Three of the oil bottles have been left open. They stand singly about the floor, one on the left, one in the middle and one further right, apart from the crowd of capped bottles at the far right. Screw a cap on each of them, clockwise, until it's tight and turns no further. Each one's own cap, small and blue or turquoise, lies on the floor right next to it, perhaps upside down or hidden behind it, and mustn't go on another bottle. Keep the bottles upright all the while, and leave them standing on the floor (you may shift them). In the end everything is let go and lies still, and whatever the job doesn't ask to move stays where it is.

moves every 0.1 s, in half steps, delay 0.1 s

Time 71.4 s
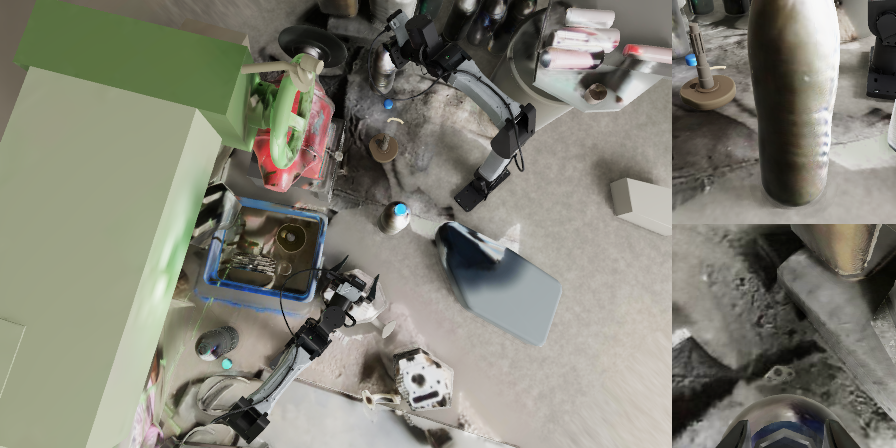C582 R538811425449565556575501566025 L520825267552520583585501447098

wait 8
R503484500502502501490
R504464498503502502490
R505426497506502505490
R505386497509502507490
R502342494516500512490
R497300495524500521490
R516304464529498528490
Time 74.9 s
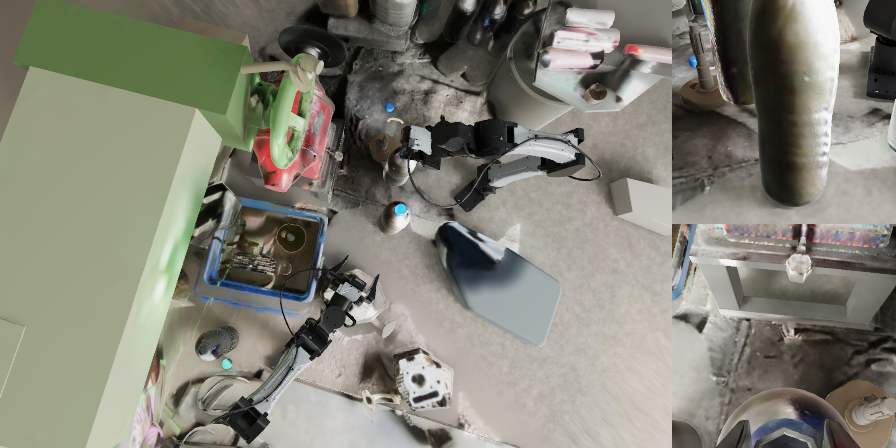C582 R543799338430571508510499600025 L520825267552520583585501447098

R396394426497478536490
R399384415495476539490
R402382411494478541490
R415382398492476539490
R425382385490474538490
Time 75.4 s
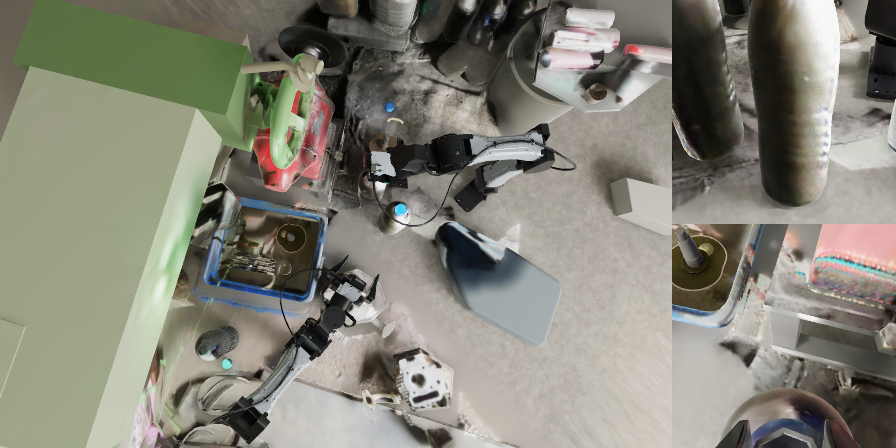C582 R522803323431572497494498600025 L520825267552520583585501447098

R445380376489472540490
R459376371487472543490
R477400403486478540490
R491428437486486537490
R498450473487494533490
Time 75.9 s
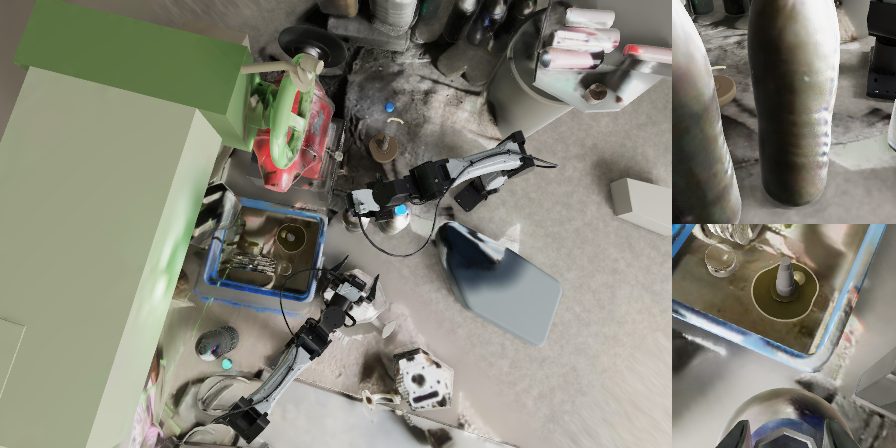C582 R512806300430570483475499597025 L520825267552520583585501447098

R508468493490500525490
R518456499492500524490
R515468497492500519490
R509482495495498513490
R507496495498498506490
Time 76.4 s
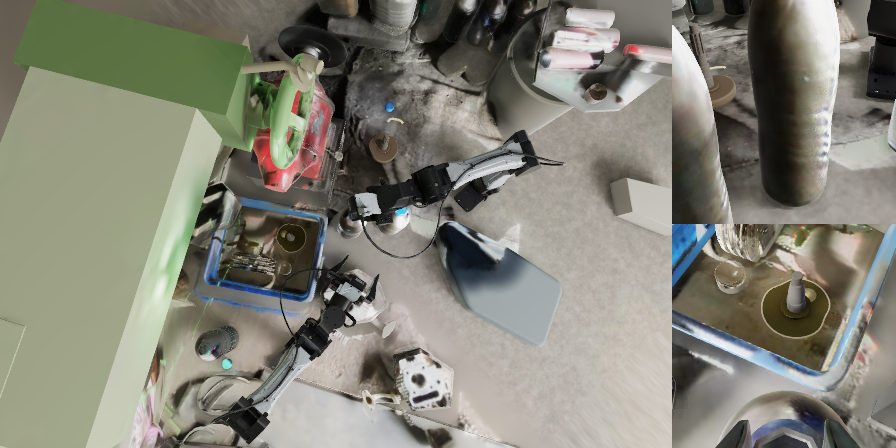C582 R512811299425564481475500597025 L520825267552520583585501447098

R505502494500498497490
R502508491502498491490
R502506491501498493490
R499502492499500494490
R502502491
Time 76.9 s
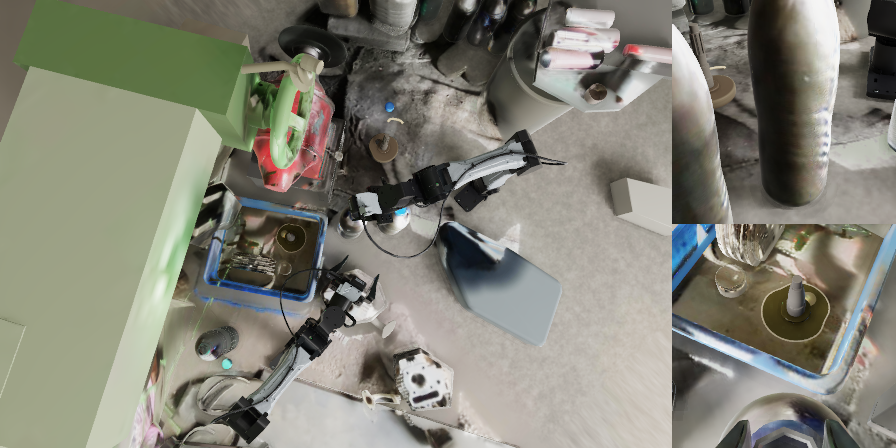C582 R512811299425563480475500597025 L520825267552520583585501447098

R502502491
R502502491
R502502491
R501502493
R502502491
R503502492
R503502492
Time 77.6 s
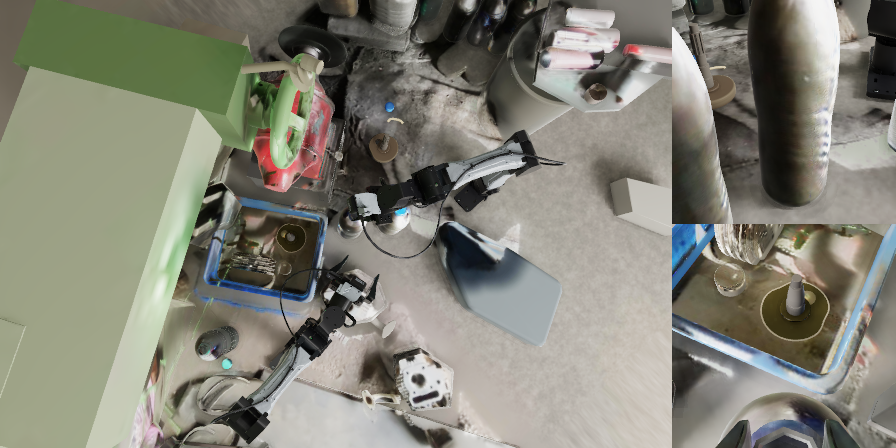C582 R512811299425564481475500597025 L520825267552520583585501447098

R503502492
R503502492
R504502495
R504502495
R504502495
R504502495
R504502495
R504502495
R502502497
R502502497
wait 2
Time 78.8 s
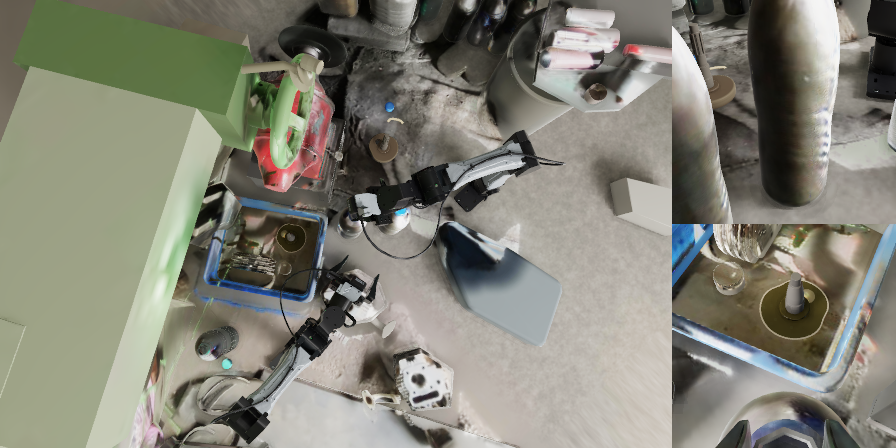C582 R512811299426564482476500597025 L520825267552520583585501447098

R502500497
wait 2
R501500496498498499539
R501502496498498499539
R495496496499498502530
R487480500497500510500
R488476503499500512500
R486474505499502512500
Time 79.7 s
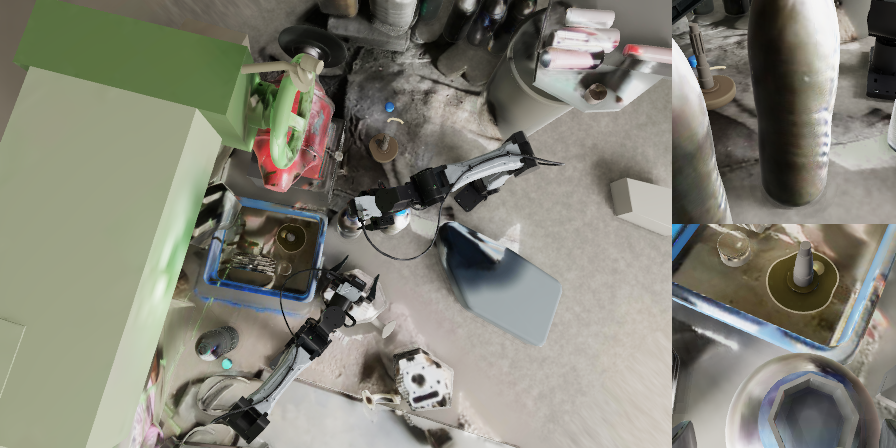C582 R514815298431569481474501597063 L520825267552520583585501447098

R486474505499502512500
R486474505499502512500
R486474505499502512500
R486474505500500513500
R486474505499500512500
R513462510498500509500
R538446517498500506500
R548418555491508511500
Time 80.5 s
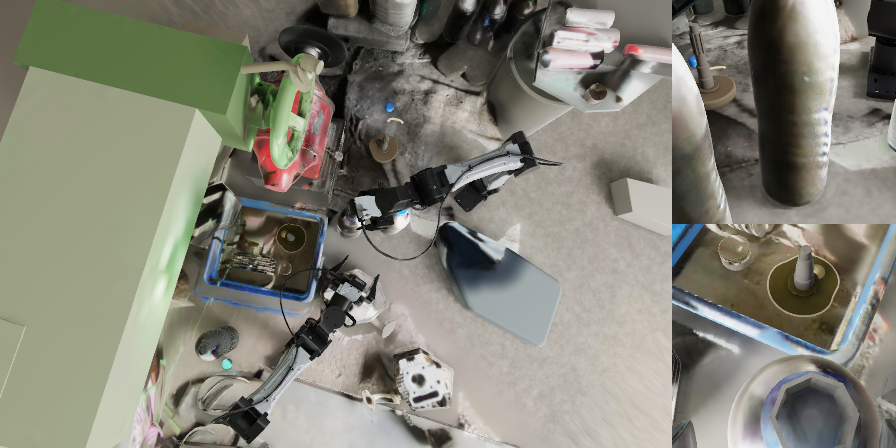C582 R515815299431570481474501597063 L520825267552520583585501447098

R544384590484514520500
R536406630486524522500
R532448650492528514500
R537504648498528503500
R541544642501524496500
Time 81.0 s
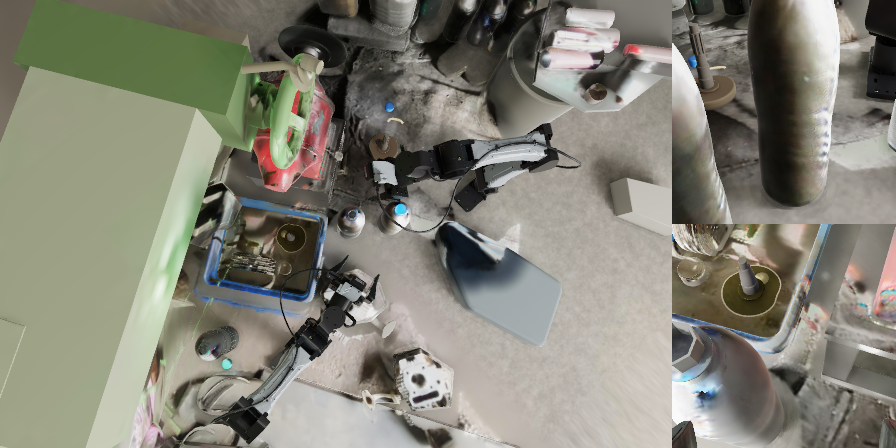C582 R523803320425565487489507599063 L520825267552520583585501447098

R547558638504522495486
R548552637506522499486
R551538636508522503492
R554532636508524506500
R555530637509526507500
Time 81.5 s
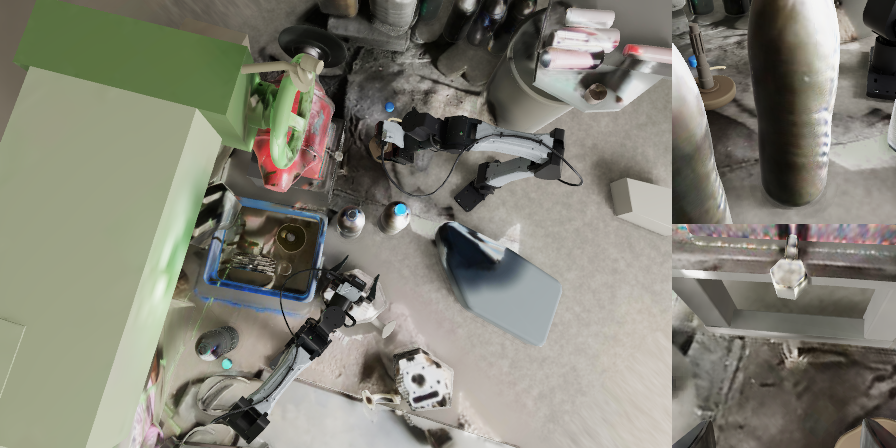C582 R533817350429571503512507599050 L520825267552520583585501447098

R557530638511526506500
R559536635512526504500
R560542634512526504500
R560562621510524500500
R561580611508520496500
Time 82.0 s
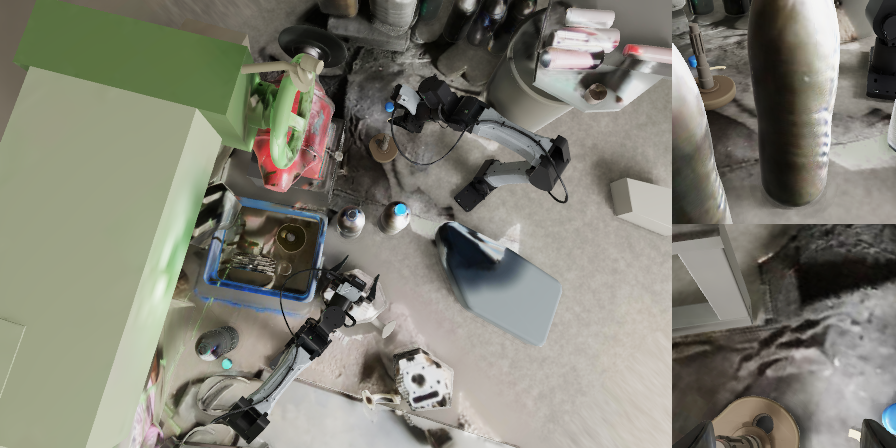C582 R544826380432569523536504593050 L520825267552520583585501447098

R555614589504514488500
R551636571500510484500
R545636546498506483500
R540628534497506485500
R523600526499502489500
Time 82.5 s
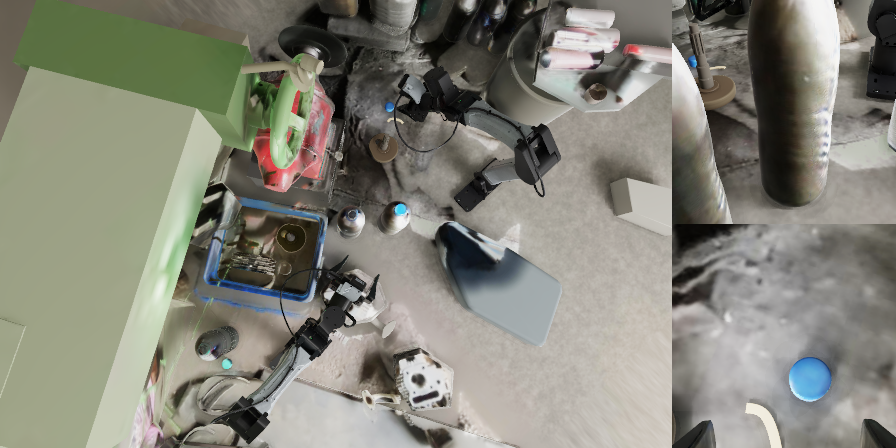C582 R553850396441575530548503588050 L520825267552520583585501447098

R509580525502502491500
R500556523502500494500
R498544519
R502526514
R504510511507500498500
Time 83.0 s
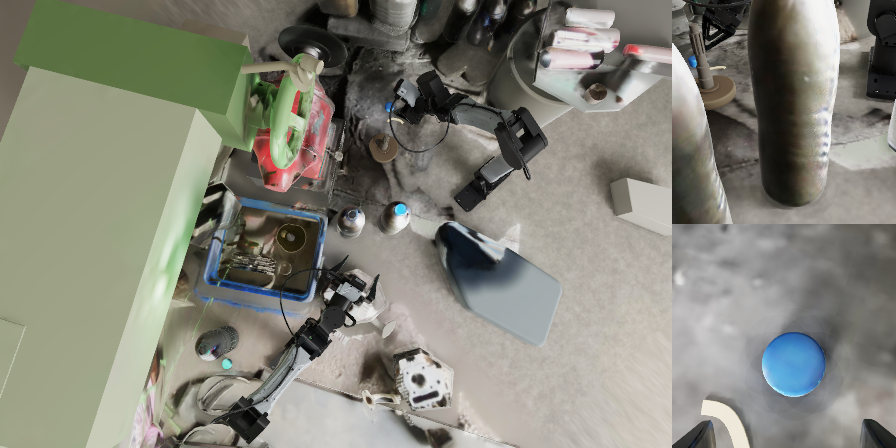C582 R553865399444578528548504587050 L520825267552520583585501447098

R507502511506502499500
R508502509506502499500
R508502509506500499500
R508502509506502499500
R508502509506502499500
R508502509506502499500
R508502509
R508502509
R508502506
R508502506
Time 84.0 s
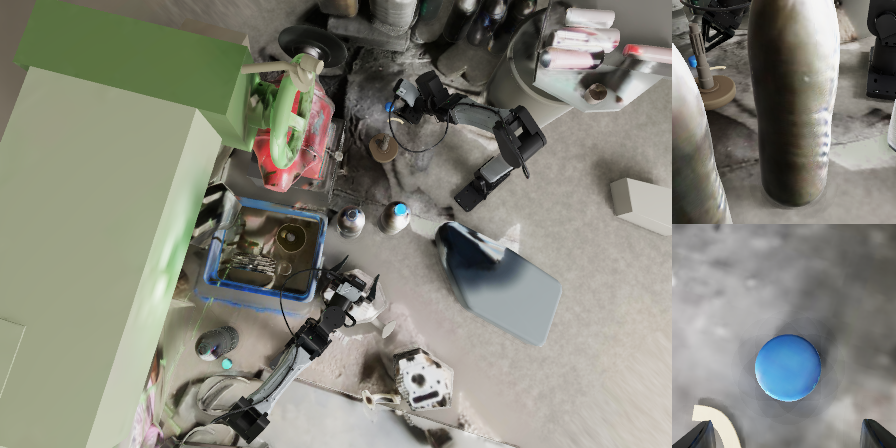C582 R553866399444578529549503587050 L520825267552520583585501447098

R506502505
R505500504
R503498505
R502498504
R502498504
R502498504
R502498504
R502498504
R503498502
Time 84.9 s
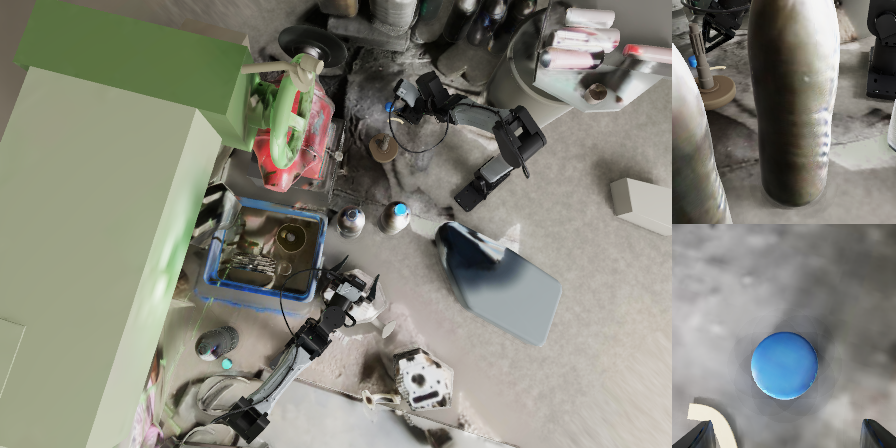C582 R553866399445578530549502587050 L520825267552520583585501447098

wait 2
R502498504
R502498504
R485502516503500502500
R467506530505500504500
R461516530
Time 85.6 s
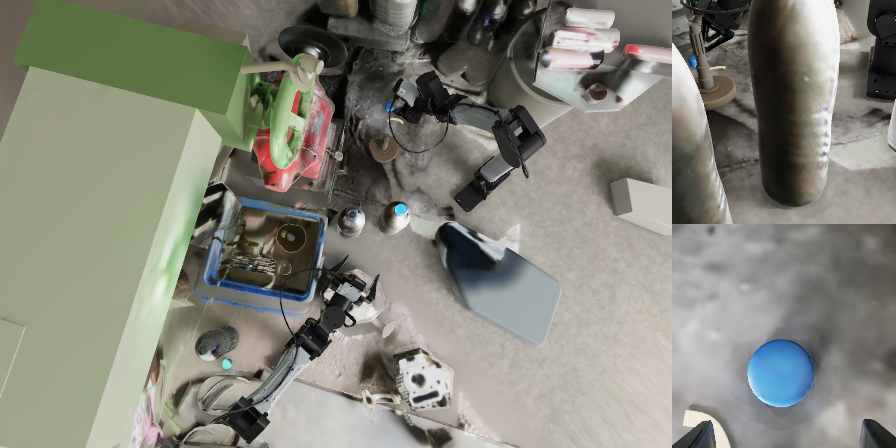C582 R553867400444577530549501587050 L520825267552520583585501447098

R458514531
R458500528505500504500
R458498521505500504500
R462494516
R465494516
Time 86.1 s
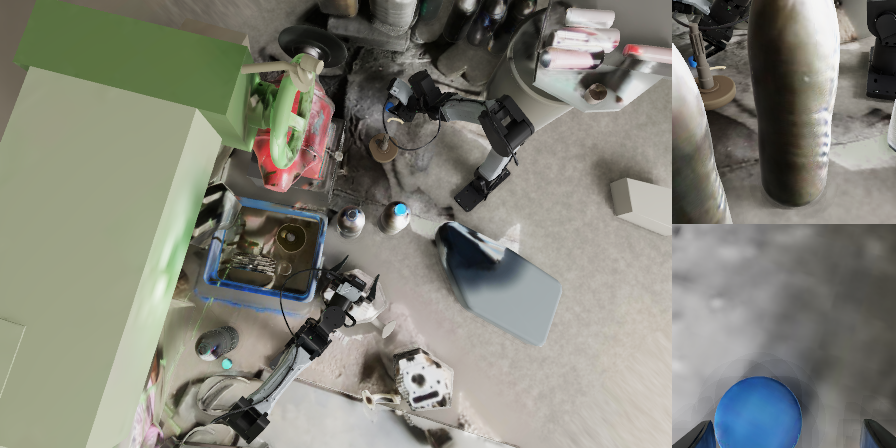C582 R549873404445578531549499587050 L520825267552520583585501447098

R470488515
R473484512501500506500
R479490504499500504500
R484500498498500503500
R485500496
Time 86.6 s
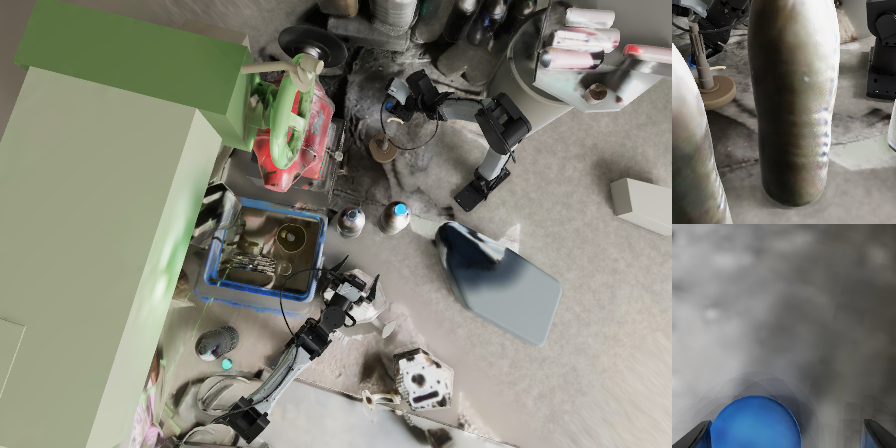C582 R548874405446578531549499587050 L520825267552520583585501447098

R485498496
R485498496
R485498496
R485498496
R485498496
R485498496
R487496497
R489494501
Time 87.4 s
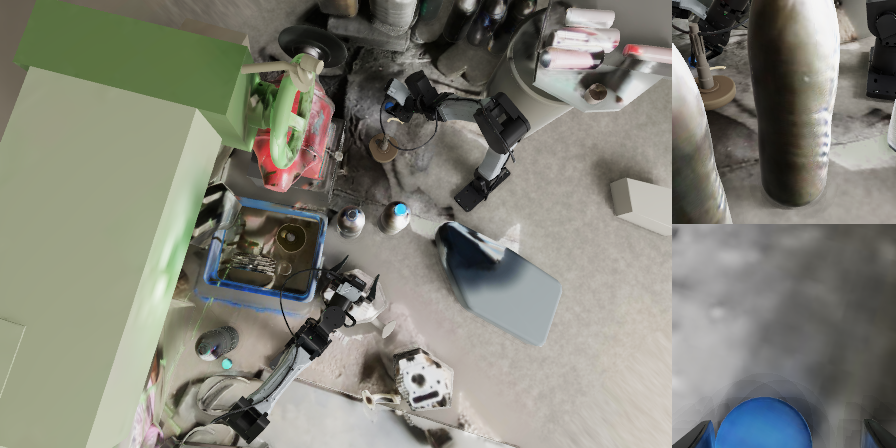C582 R547875404446578530549500587050 L520825267552520583585501447098

R491492505
R491492505
R491490505
R491490505
R491490505
R491490505
R491490505
R491490505
R491490505
R495492503
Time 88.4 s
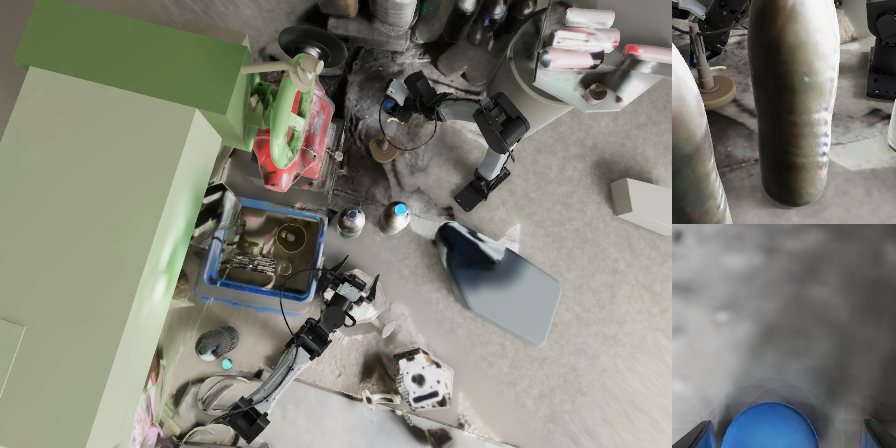C582 R547875404445578530549500587050 L520825267552520583585501447098

R497496500
hold
hold
R498498499500500500495
R498498499500500500495
R500498500500500500490
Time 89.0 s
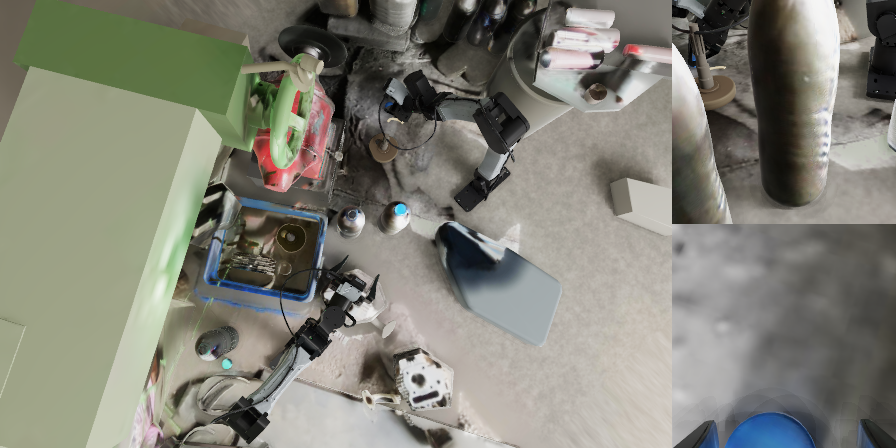C582 R546874404445578530549500587046 L520825267552520583585501447098

R502498501500500500490
R500498503500500500490
R500498503500500500490
R502500501500500500490
R503500500500500500490
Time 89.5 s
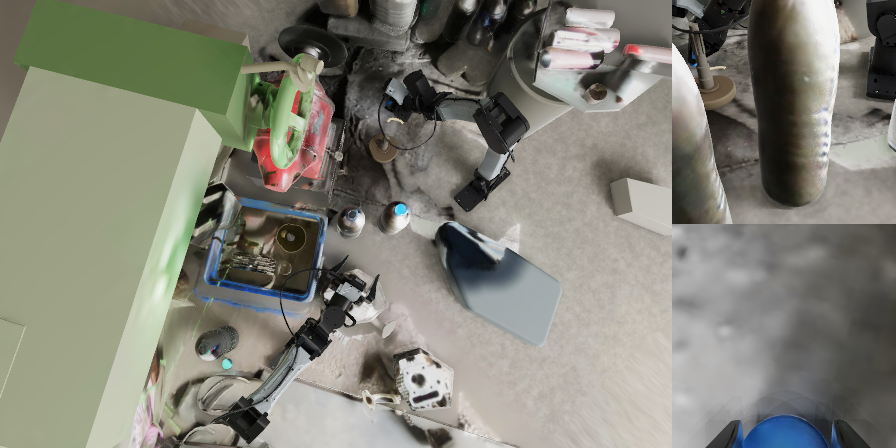C582 R546874405445578531549500587030 L520825267552520583585501447098

R503502500500500500490
R503502500500500500495
R503502500498500499495
R503502500500500500495
R503500500500500500505
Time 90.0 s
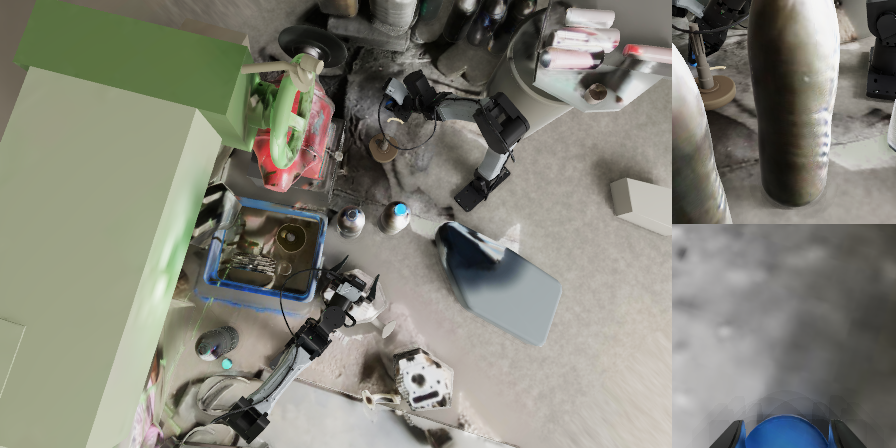C582 R546874405445578531549500587028 L520825267552520583585501447098

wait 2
R521482483497496498500 L485486526498480499500
R537464466494494495500 L469472552498460499500
R519416454498478496500 L462450577500442497500
R489374453504464501500 L458436589502434497500
R458342462512454507500 L460438580502438497500
R434326464519446515500 L463450567504444498500
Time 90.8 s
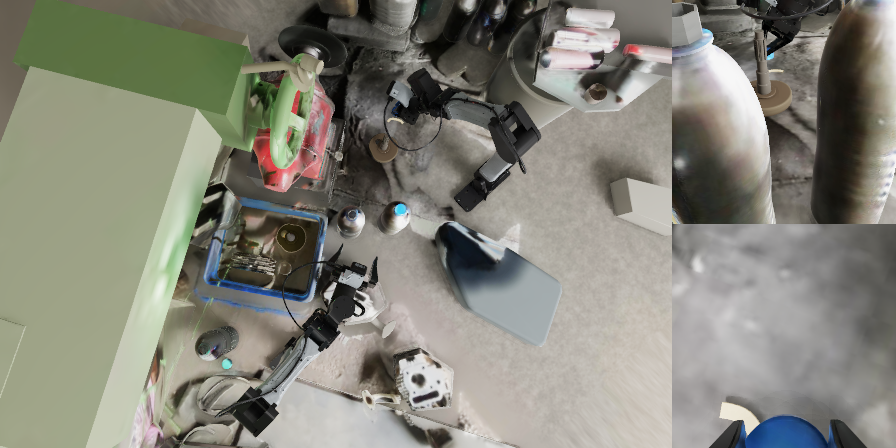C582 R549864396448583519541505591028 L516820279531522592595501468098

R432336444517440514500 L468456551505454497500
R436350427514438511500 L474464540504462498500
R439366406511436509500 L482472524504474498500
R440374395510436510500 L487480513502484497500
R445394378507434508500 L492488504501490498500
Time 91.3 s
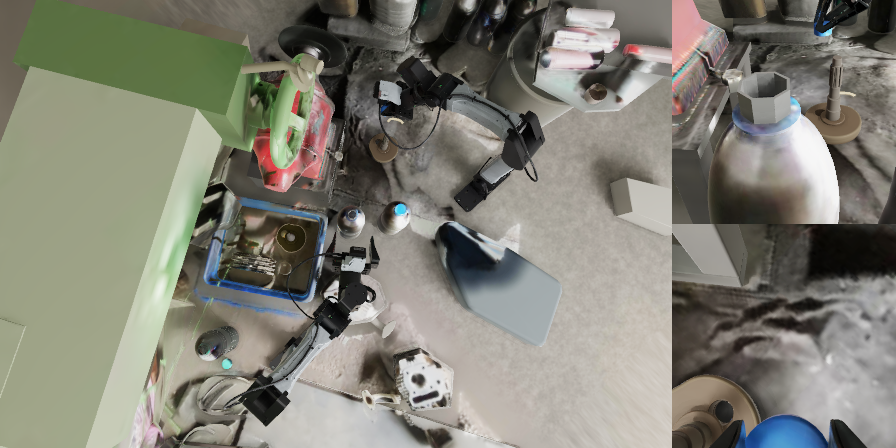C582 R536834383442581501505502600028 L512814287509521597600502490098

R450412369503434502500 L496488502501494498500
R455432363500434500500 L498488503
R457444360498434499500 L500488503
R464448358498434499500 L500488503
R465446356497436500500 L500488503
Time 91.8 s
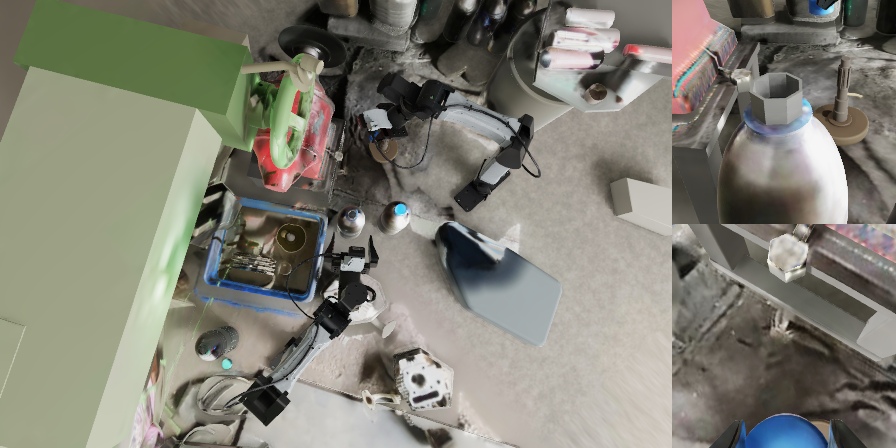C582 R526817354448582476463504593029 L512814287507521598600502492098

R468444356496436505500 L500488503
R471446355497438508500 L500488503
R475450363495442509500 L500490503
R477456373496448512500 L500496500
R485468399497458510500
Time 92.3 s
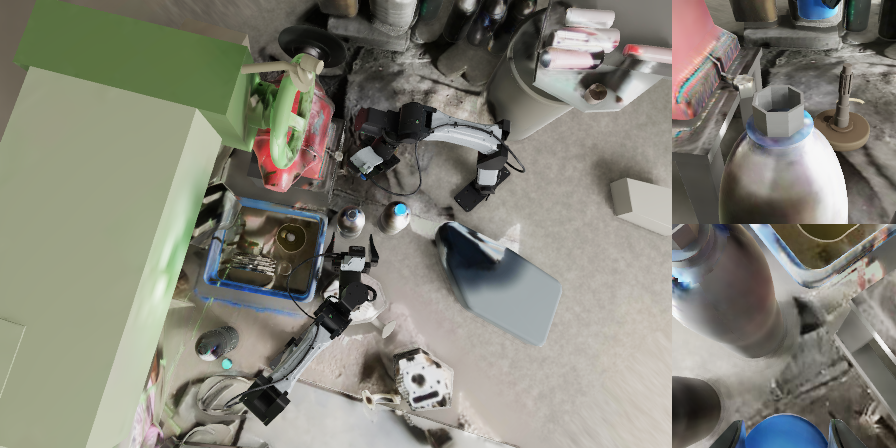C582 R519805324461581455429505570029 L512813288506520598600501493098

R491476417497464508500
R496484441496474505500
R494490452496478505500
R499496472498486503500
R502500484499490502500
